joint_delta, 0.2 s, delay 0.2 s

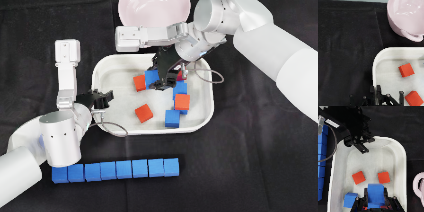R joints 88 12 -111 -47 50 16 55, 531 5 108, -2 47 -88, 100 4 0, 30. L joints -57 42 84 -96 -104 13 48, 515 139 67, 64 -14 -76, -4 -99 15, 4. Camera 91 22 1110, 35 -2 -94, -6 -100 0

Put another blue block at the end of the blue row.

R521604502314505551430470 L500500500500500500500496
